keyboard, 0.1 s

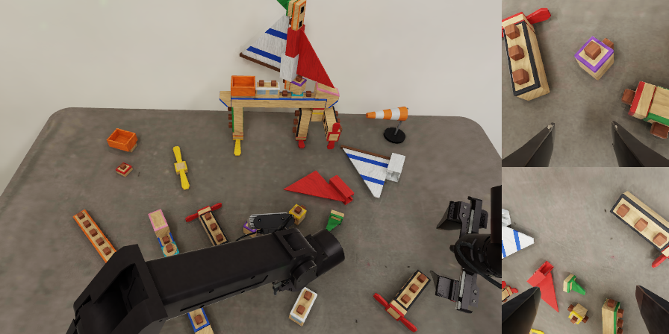R 336 533 264, -2 88 48, -26 46 -85, 75. L 25 655 316, -27 78 57, 96 19 20, 45. Camera 716, 1 76 65, 100 -1 0

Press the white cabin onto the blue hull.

R> z2 L> d8 r1 s6 k3 e2 x1
